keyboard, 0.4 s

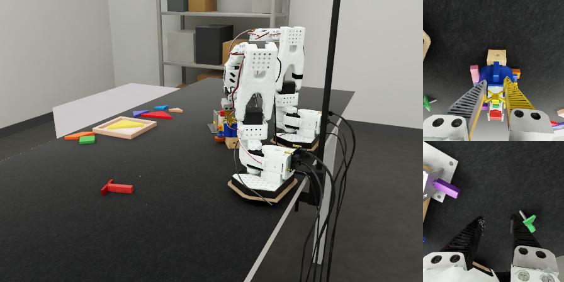R 131 256 1050, -2 100 1, 75 1 66, 23. L 46 262 860, -4 94 34, -99 1 -17, 14. Camera 340, 0 35 94, 100 0 0

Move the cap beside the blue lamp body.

R> d54 f16 w9 q24 x1 L> w1 k1 x1
